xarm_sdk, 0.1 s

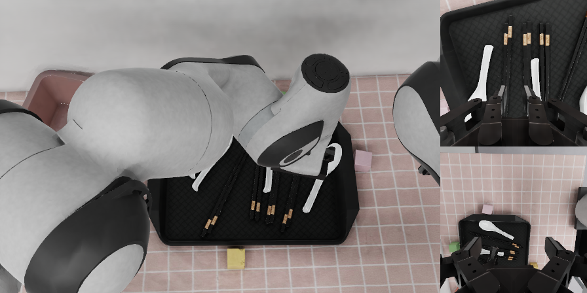R 327 -302 324, -2 0 -100, -100 2 2, 85. L 397 -151 92, 0 0 -100, 27 96 0, 23. Camera 23 15 1026, 41 -2 -91, -6 -100 0
right.set_servo_cartesian([326.9, -302.0, 323.6, 179.0, 0.0, -91.2])
right.set_gripper_position(849)
left.set_servo_cartesian([396.6, -150.7, 91.6, 179.7, -0.1, 164.3])
left.set_gripper_position(233)

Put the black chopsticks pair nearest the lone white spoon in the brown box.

left.set_servo_cartesian([405.6, -170.8, 70.7, 179.9, -0.2, 162.2])
left.set_gripper_position(229)
